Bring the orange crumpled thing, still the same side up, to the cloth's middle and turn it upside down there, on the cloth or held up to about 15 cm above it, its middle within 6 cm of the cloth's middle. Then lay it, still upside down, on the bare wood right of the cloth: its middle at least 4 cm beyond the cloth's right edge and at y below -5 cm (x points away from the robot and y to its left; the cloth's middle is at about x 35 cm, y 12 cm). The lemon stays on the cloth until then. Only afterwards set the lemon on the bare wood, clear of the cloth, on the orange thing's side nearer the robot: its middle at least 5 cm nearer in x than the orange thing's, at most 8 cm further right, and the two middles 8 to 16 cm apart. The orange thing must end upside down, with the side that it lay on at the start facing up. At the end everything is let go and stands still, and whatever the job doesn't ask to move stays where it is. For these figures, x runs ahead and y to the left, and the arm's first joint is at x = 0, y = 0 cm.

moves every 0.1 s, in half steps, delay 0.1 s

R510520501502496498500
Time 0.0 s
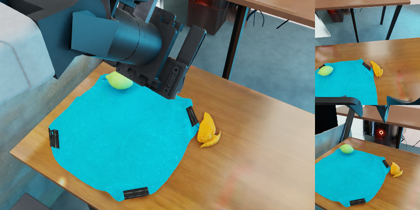C550 R501594344541571557580502440074

R522542500506492498500
R532568502508488495500
R538588499508484495500
R539588507510480493500
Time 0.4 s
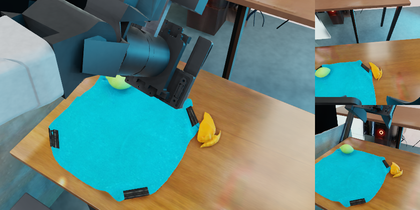C550 R504600343541569560581503441074

R529556512511482491500
R533552518511480489500
R537562519513478489500
R543584513511478491500
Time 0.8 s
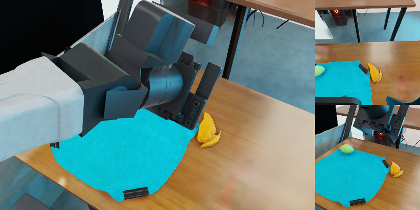C550 R510610344539563567585502448074

R530580506506482496500
R529574510508480495500
R533566514513478491500
R541578511515478489500
